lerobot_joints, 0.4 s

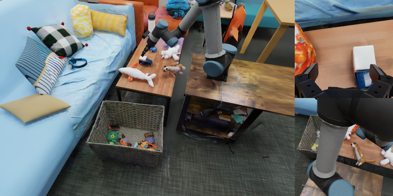R joints -204 -66 127 -177 -79 -15, 585 -63 149, 47 0 -88, -11 -99 -6, 85. Camera 246 1010 880, 18 -63 -76, -96 -28 0
{"j1.pos": -204.2, "j2.pos": -65.6, "j3.pos": 127.1, "j4.pos": -177.5, "j5.pos": -78.7, "j6.pos": -14.5, "grip.pos": 99}

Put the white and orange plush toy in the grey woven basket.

{"j1.pos": -203.0, "j2.pos": -67.1, "j3.pos": 126.2, "j4.pos": -173.8, "j5.pos": -79.9, "j6.pos": -13.3, "grip.pos": 100}
